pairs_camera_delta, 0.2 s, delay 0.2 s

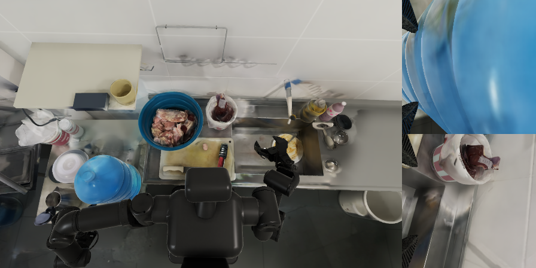R 349 18 1182, -22 -58 79, 96 -27 7, 95. L -553 395 1235, 4 -46 89, 100 4 -3, 95. Camera 1506, 0 -29 -96

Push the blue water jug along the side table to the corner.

L: position x=-1 y=-33 z=+5 rotation rx=+3.8 ry=-0.2 rz=+0.0
